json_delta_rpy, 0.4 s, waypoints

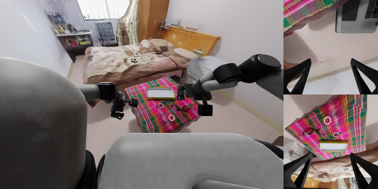R 337 -186 322, 28 2 -96, -1 100 1, 89. L 332 182 190, -4 -1 -100, -100 -1 4, 89. Base. Camera 68 57 642, 68 -1 -73, 0 -100 1

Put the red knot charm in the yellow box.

{"base": {"forward": 14.0, "left": -14.0, "turn_left": 1.5}}
